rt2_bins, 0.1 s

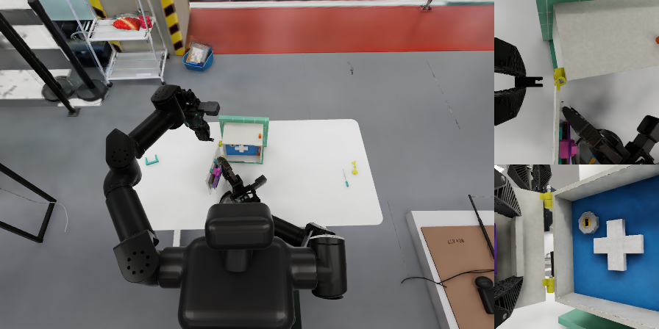R 530 113 119, 84 54 0, 0 1 -100, 70. L 588 163 224, -5 -25 -97, -98 22 -1, 13. Camera -122 -30 1256, 49 1 -87, 1 -100 -1

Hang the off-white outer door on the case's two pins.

0 128 128 128 128 128 128 177 128 126 127 128 128 128 255
